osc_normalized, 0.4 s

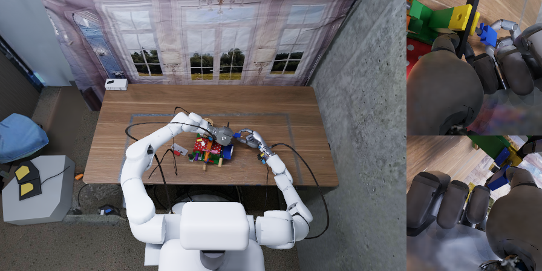R 571 -180 101, 15 96 -25, -96 20 21, 27, tips -65 -142 233, -62 -177 233, -26 -135 139, -12 -143 129, 5 -151 122. L 552 -101 106, 64 -22 -74, -26 -96 7, 6, tips -63 160 215, -63 174 215, -32 147 125, -13 153 117, 9 153 118. Camera -107 31 1335, 48 0 -88, 1 -100 1

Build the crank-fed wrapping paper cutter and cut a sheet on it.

[0.000, 0.000, 0.000, 0.000, 0.000, 0.000, 0.99, 0.000, 0.000, 0.000, 0.000, 0.000, 0.000, 0.000, 0.000, 0.000, 0.000, 0.000, 0.000, 0.000, 0.000, 0.000, 0.000, 0.000, -0.016, 0.000, 0.000, 0.000, 1.00, 0.000, 0.000, 0.000, 0.000, 0.000, 0.000, 0.000, 0.000, 0.000, 0.000, 0.000, 0.000, 0.000, 0.000, 0.000]
